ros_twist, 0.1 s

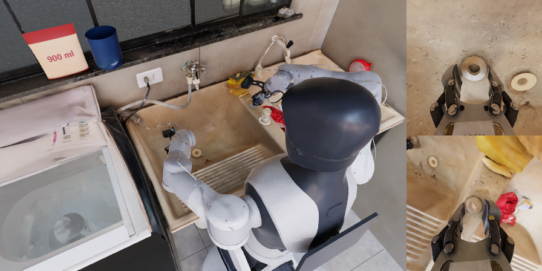R 539 -229 289, 39 22 -89, 50 -87 0, 39. L 605 198 30, 41 9 -91, 0 -100 -10, 63. Camera -223 436 1261, 56 -28 -78, -44 -90 0

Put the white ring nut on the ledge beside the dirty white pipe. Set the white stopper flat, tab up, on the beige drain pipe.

right_twist: {linear: {x: 0.002, y: 0.009, z: 0.007}, angular: {x: 0.00, y: 0.00, z: 0.00}}
right_gripper: {position: 0.026}
left_twist: {linear: {x: 0.000, y: 0.000, z: 0.000}, angular: {x: -0.04, y: 0.02, z: 0.00}}
left_gripper: {position: 0.050}
